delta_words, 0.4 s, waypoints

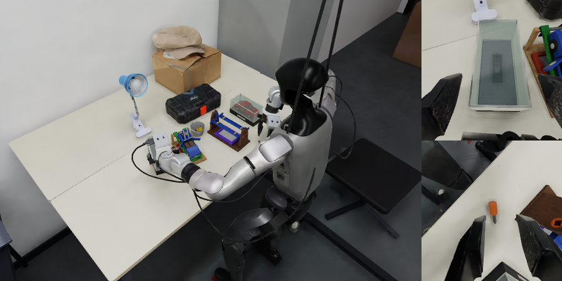R 216 889 931, -18 96 -23, -98 -19 -1, 33. L -187 867 808, -29 54 79, 94 0 34, 82. Camera 961, 0 71 71, 100 0 0

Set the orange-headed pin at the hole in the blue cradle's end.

R right 6 down 9 away 1 tipaway 4 ccw 9 tipright 2 close 1 L right 0 tipaway 0
